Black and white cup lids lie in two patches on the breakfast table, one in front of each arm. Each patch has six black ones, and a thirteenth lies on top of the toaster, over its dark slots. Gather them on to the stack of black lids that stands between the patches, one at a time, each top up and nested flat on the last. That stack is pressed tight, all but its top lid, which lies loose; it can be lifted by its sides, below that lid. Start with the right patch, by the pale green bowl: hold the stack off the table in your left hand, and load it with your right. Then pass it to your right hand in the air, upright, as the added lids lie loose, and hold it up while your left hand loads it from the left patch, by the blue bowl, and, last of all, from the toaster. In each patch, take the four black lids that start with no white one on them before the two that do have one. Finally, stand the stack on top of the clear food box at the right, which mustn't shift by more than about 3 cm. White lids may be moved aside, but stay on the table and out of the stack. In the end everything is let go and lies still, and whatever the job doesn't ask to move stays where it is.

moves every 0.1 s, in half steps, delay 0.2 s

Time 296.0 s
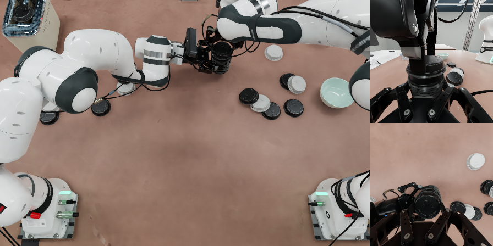C568 R532721418496600499598503478076e603613328 L537734419597523502502501400084e417646343

R508494505503506492490
R506496502501504492490
R502498502500504494490
hold
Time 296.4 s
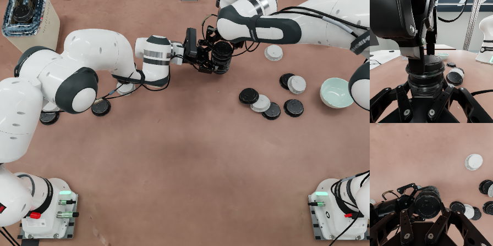C568 R533720418498600500597502477076e603613328 L537734419597523502502501400084e417646343

hold
hold
hold
hold
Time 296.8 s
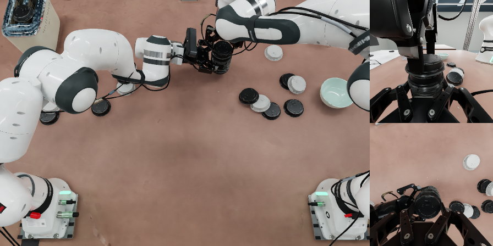C568 R533720418500600500597500475076e603614328 L537734419597523502502501400084e417646343

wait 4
R502508500
R502518500
R502528500
R502534500
R500526502
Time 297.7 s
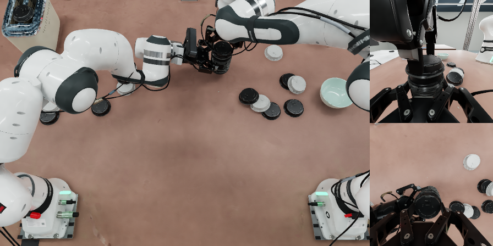C568 R533721418501600499597499475076e602614329 L537734419597523502502501400084e417646343

R500518502
R498508504
R498504504
R498502504
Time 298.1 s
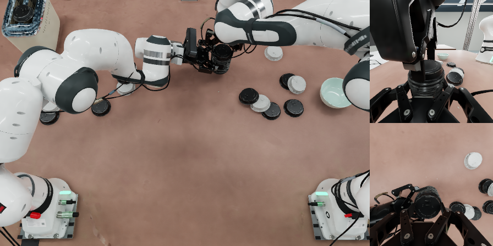C568 R533724418501600498597498475076e602615330 L537734419597523502502501400084e417646343

hold
hold
hold
R502502496500498500514
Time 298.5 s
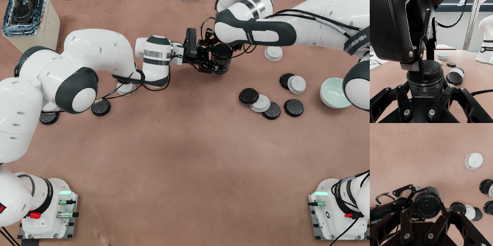C568 R533724419501600499597499475076e602615330 L537734419597523502502501400084e417646343

R502500496500498500513
R502480496500498500513
R504462496500500500509
R511450493
